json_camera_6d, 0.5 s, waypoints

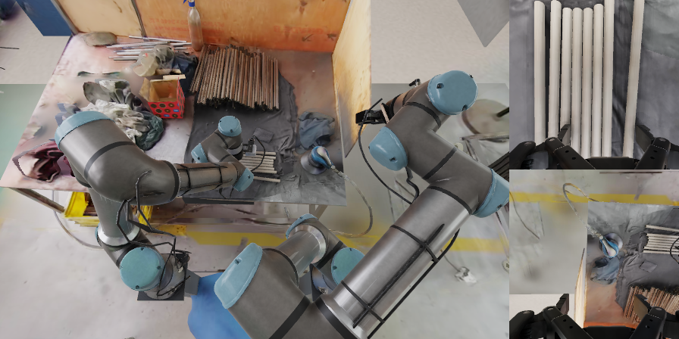R 346 -137 775, 1 -1 100, -100 -1 1, 87. L -81 -8 1189, 1 46 89, -8 89 -46, 88. Camera 1061, -1 -46 -89
{"right": {"position": [0.346, -0.137, 0.775], "rotation": [-0.010, 1.000, 0.011, -1.000, -0.010, 0.007], "gripper": 0.087}, "left": {"position": [-0.081, -0.008, 1.189], "rotation": [0.997, 0.065, -0.042, -0.077, 0.887, -0.456], "gripper": 0.088}}

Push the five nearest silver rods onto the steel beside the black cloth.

{"right": {"position": [0.346, -0.137, 0.775], "rotation": [-0.010, 1.000, 0.011, -1.000, -0.010, 0.007], "gripper": 0.087}, "left": {"position": [-0.084, 0.009, 1.188], "rotation": [0.997, 0.070, -0.040, -0.081, 0.884, -0.460], "gripper": 0.086}}
